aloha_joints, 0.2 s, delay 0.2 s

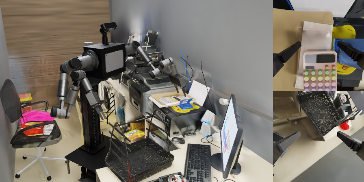R joints 116 -58 -73 -141 43 131 -20, 313 -410 262, 57 -4 -82, 48 -79 37, 92. L joints -138 -97 134 -78 -6 123 -99, 530 295 250, 19 33 -92, 87 -50 0, 92. Camera 1286 -1482 964, -52 78 -34, 83 56 0
[-2.410, -1.694, 2.335, -1.362, -0.104, 2.139, -1.726, 1.00, 2.021, -1.015, -1.282, -2.460, 0.755, 2.287, -0.341, 1.00]

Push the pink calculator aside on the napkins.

[-2.378, -1.697, 2.343, -1.343, -0.086, 2.098, -1.755, 0.76, 1.921, -0.997, -1.175, -2.421, 0.799, 2.195, -0.362, 1.00]
